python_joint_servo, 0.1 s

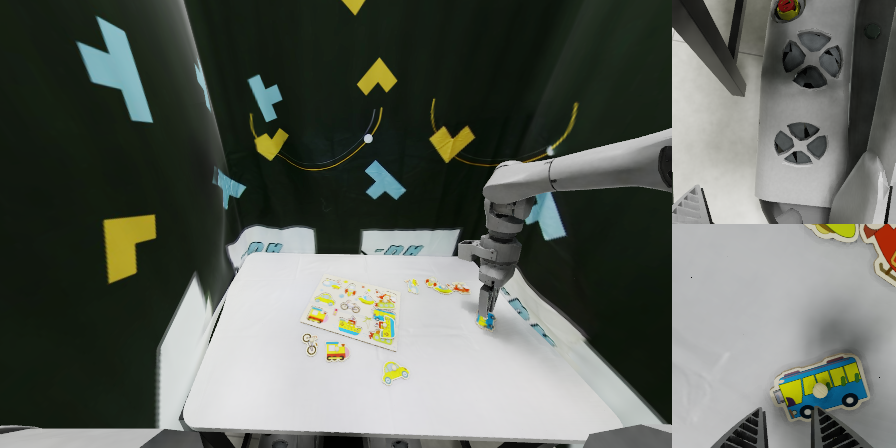R joints 45 -53 -140 -87 72 -71 33, 285 -438 64, -18 -11 -98, 56 -83 -1, 29. L joints 150 2 0 -146 -14 51 10, -117 216 -151, 24 -1 -97, 12 -99 4, 119. Base. Camera -118 24 598, 86 -1 -51, -1 -100 1
right.servo_j([0.779, -0.921, -2.438, -1.512, 1.255, -1.242, 0.578])
right.gripper.move(0.029)
left.servo_j([2.621, 0.029, -0.002, -2.540, -0.247, 0.883, 0.179])
left.gripper.move(0.119)
base.move(0.000, 0.000, 0.000)

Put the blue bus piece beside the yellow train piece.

right.servo_j([0.762, -0.902, -2.442, -1.448, 1.260, -1.233, 0.593])
right.gripper.move(0.030)
